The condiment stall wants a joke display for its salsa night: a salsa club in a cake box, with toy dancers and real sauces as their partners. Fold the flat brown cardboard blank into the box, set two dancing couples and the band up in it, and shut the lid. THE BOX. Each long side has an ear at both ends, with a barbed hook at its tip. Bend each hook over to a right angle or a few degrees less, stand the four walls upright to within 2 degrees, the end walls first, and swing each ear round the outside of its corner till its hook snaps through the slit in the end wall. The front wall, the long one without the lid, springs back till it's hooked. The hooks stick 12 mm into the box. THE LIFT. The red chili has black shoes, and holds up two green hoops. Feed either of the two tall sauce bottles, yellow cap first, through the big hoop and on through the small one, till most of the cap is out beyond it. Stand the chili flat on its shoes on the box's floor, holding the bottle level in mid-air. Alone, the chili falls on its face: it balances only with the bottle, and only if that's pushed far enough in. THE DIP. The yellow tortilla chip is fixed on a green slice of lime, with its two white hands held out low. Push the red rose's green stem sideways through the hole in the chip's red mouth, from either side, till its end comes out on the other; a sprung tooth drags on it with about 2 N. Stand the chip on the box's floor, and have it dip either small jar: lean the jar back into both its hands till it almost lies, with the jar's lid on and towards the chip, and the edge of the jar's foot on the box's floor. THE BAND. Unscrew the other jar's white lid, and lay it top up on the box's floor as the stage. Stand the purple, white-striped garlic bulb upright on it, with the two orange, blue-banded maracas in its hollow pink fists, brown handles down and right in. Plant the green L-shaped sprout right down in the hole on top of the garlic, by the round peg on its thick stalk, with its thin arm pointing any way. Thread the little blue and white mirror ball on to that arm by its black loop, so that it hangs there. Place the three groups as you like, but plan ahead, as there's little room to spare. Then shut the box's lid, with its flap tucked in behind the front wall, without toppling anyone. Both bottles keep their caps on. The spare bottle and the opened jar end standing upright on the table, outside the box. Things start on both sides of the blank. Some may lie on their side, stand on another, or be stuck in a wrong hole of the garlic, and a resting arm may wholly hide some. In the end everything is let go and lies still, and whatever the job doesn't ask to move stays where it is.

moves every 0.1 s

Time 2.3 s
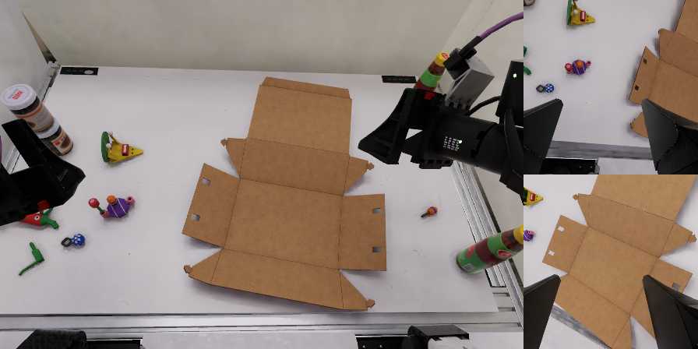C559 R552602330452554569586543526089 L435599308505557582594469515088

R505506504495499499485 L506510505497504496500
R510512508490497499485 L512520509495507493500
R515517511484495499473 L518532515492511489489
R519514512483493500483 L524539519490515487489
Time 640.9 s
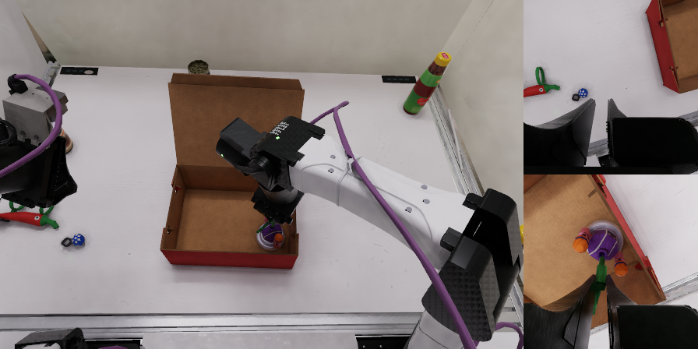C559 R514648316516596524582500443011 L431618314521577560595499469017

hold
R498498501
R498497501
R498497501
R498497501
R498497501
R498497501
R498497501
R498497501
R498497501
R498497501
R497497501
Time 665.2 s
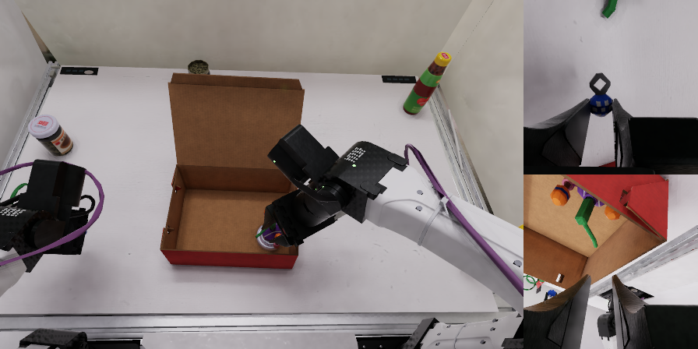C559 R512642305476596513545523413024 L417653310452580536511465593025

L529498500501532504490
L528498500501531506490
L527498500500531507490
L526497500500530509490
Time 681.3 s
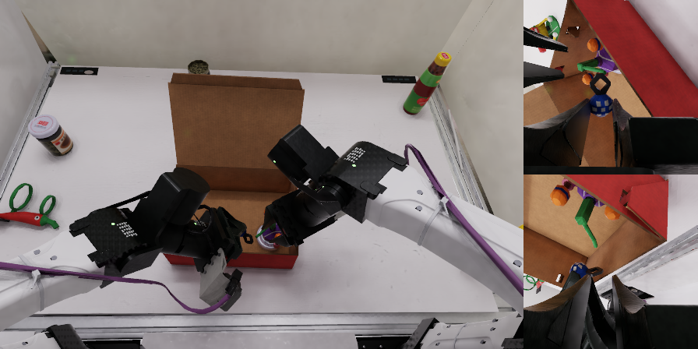C559 R512642305476596513545523413024 L497649304573568508444566450025

L508508507503500498490
L509505508503500498490
L508505507503500498490
L507505506502500498490
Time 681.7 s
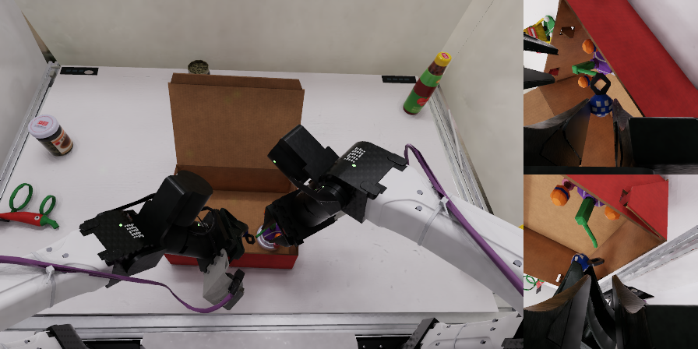C559 R512642305476596513545523413024 L498652305573568508444567450025

L506505505502500498490
L507505506502500498490
L507505505502500498490
L506503505
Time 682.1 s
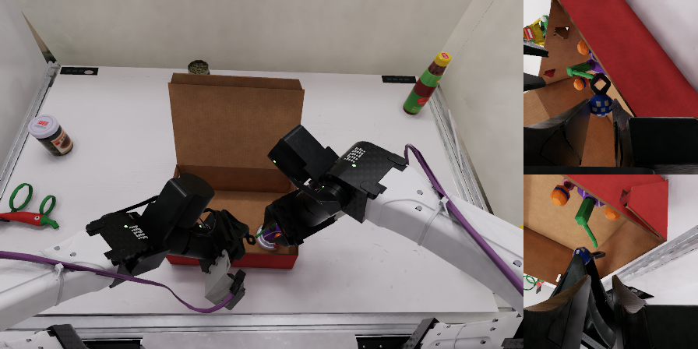C559 R512642305476596513545523413024 L498654305573568509444567451025

L506500504
L505498504
L505498504
L505499503
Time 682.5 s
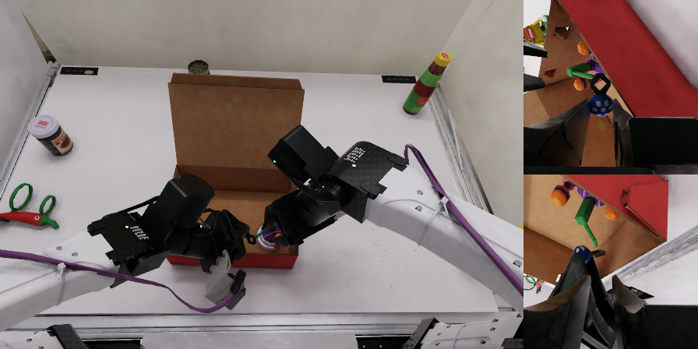C559 R512642305476596513545523413024 L499654306574567509445567451025

L504499503
L504499503
L504499503
L504499503
L504499503
L504499502
L503499502
L502499501
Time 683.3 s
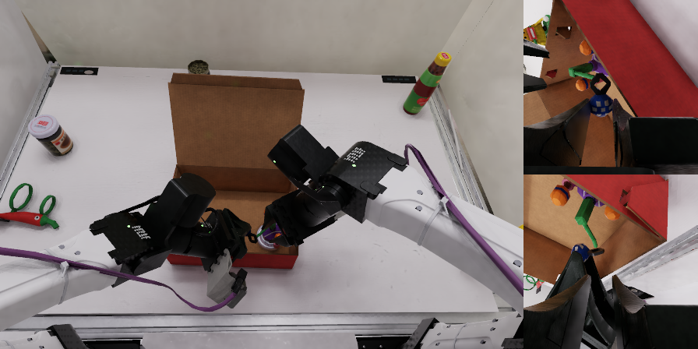C559 R512642305476596513545523413024 L499654306574566509445568451025

L502499500
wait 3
L503501499
L504502499
L503502500
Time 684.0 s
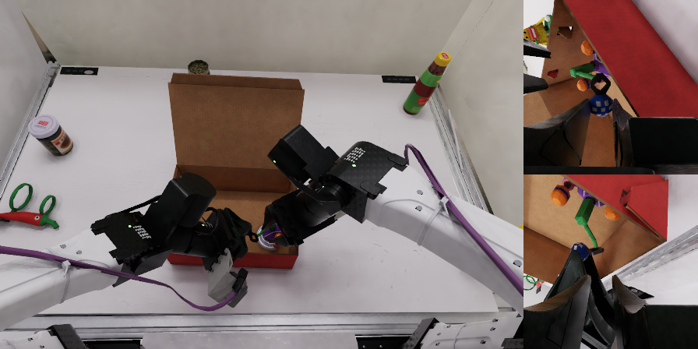C559 R512642305476596513545523413024 L500654307574566510445568452025

L502501500
hold
hold
hold
L501500498
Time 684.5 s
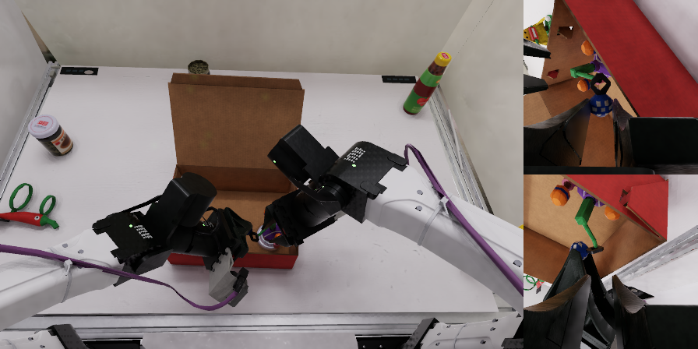C559 R512642305476596513545523413024 L500654307575566510446569452025

L502501498
L501501498
hold
hold
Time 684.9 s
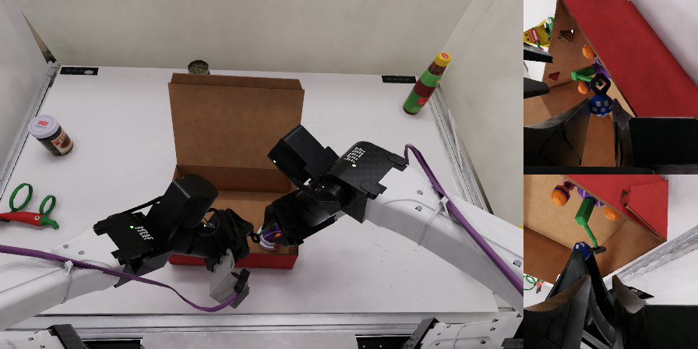C559 R512642305476596513545523413024 L500654306575566509446569452025

hold
L498502501
L496503503
L497502503
L497501503
L498501503
L498501503
L498501503
L498501503
L498501503
L498501502
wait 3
L498499502
L498499503
L498499503
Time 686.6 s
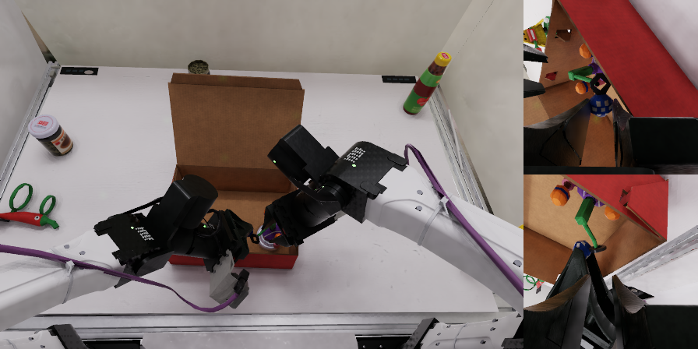C559 R512642305476596513545523413024 L500655306575566509446568451025

L498499502
L498499502
L499499501
L499499501
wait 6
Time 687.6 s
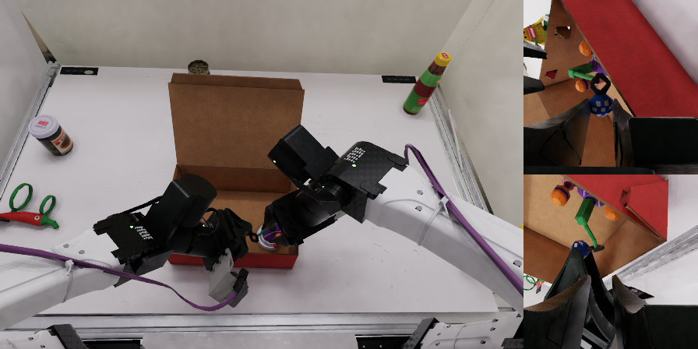C559 R512642305476596513545523413024 L500655307574566510446568452025

hold
hold
L501498500
L501497501
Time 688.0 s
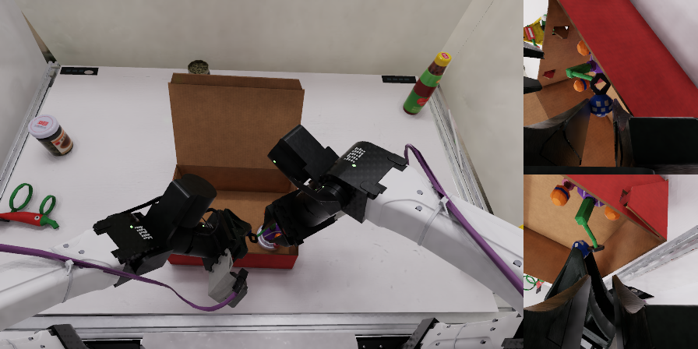C559 R512642305476596513545523413024 L499655307574567510445568451025

L501498501
L502497500
L504497499
L505496499
L506496499
L505496499
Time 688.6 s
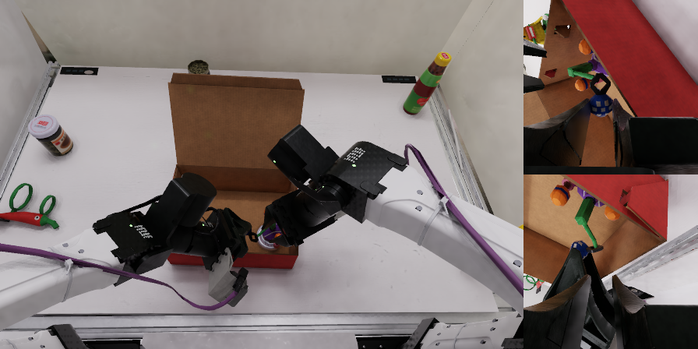C559 R512642305476596513545523413024 L500655307574566510445568451025

L504497500
L503498500
L503498500
L502499499
L502499499
L502499499
L502499499
L502499499
L502499499
L502499499
L502499499
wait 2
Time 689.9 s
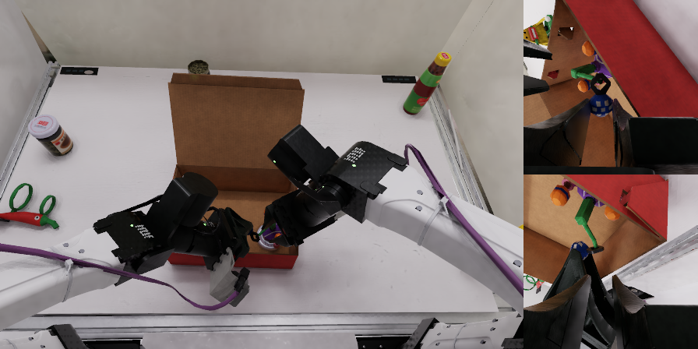C559 R512642305476596513545523413024 L500654307574566510446568451025

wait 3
L500501500
L501502499
hold
hold
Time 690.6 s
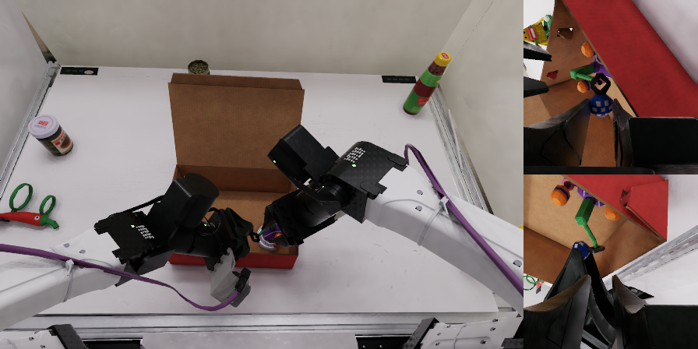C559 R512642305476596513545523413024 L500654307574566510445568451025

hold
hold
hold
L500501501
L501502501
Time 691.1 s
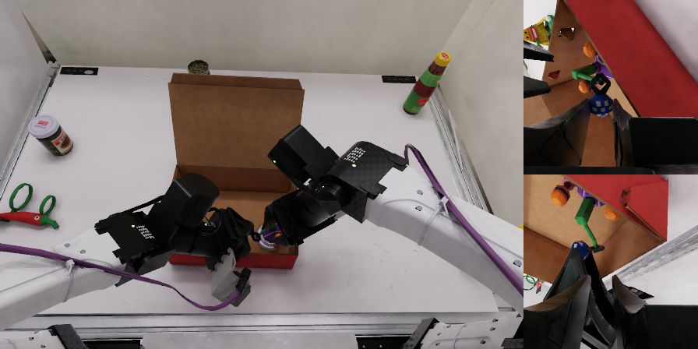C559 R512642305476596513545523413024 L501654307574566510446569451025

L501503502
L501503502
L502502502
L502500503
